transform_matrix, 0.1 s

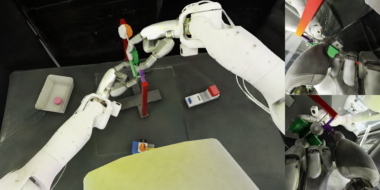R 501 -9 321, -46 60 -66, -86 -48 16, 37, tips -52 -73 200, -48 -119 199, -27 -77 97, -7 -79 92, 11 -86 82. L 532 -8 207, 12 -99 0, 99 12 -8, 30, tips -49 74 196, -49 114 195, -27 78 98, -6 80 93, 13 86 84. Camera 171 32 800, 41 -7 -91, -17 -99 0
right matrix: 0.223 -0.861 -0.457 0.501 -0.638 -0.483 0.599 -0.009 -0.737 0.158 -0.657 0.321; gripper: 0.037; thumb: -0.052 -0.073 0.200; index: -0.048 -0.119 0.199; middle: -0.027 -0.077 0.097; ring: -0.007 -0.079 0.092; little: 0.011 -0.086 0.082
left matrix: -0.085 0.990 0.115 0.532 -0.006 0.115 -0.993 -0.008 -0.996 -0.085 -0.004 0.207; gripper: 0.030; thumb: -0.049 0.074 0.196; index: -0.049 0.114 0.195; middle: -0.027 0.078 0.098; ring: -0.006 0.080 0.093; little: 0.013 0.086 0.084

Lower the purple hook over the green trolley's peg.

right matrix: 0.222 -0.861 -0.457 0.500 -0.641 -0.482 0.597 -0.009 -0.734 0.161 -0.659 0.323; gripper: 0.036; thumb: -0.052 -0.072 0.200
left matrix: -0.084 0.990 0.115 0.532 -0.006 0.115 -0.993 -0.008 -0.996 -0.084 -0.004 0.207; gripper: 0.000; ring: -0.005 0.079 0.094
